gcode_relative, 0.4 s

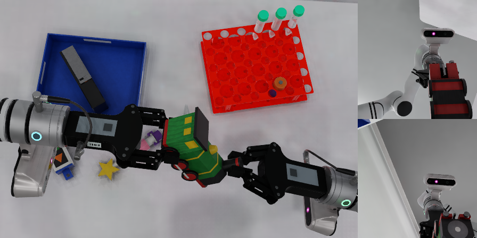R 282 -51 296, 16 95 28, -94 6 34, 16. L 308 42 339, -11 -99 -7, 92 -7 -38, 48. Camera 172 31 932, 27 0 -96, 0 -100 0

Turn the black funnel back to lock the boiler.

T1 G91 G1 X-0.5 Y0.1 Z-1.4 A1.2 B-0.2 C-0.5 S0.0
T2 G91 G1 X-0.5 Y0.9 Z-0.4 A0.1 B0.0 C-0.1 S3.9
